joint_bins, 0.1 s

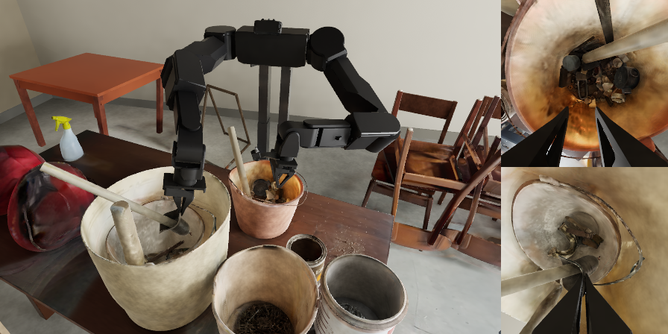R joints -89 1 119 -31 77 6 -68, 674 -104 247, 21 -16 -96, -39 89 -23, 3. L joints 50 -35 -63 103 56 -10 -87, 405 107 184, 13 -14 -98, -93 -37 -7, 40. Camera 1219 214 798, -80 -20 -56, -24 97 0

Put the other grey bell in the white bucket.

137 123 118 143 147 119 128 0 127 127 126 126 126 126 131 103
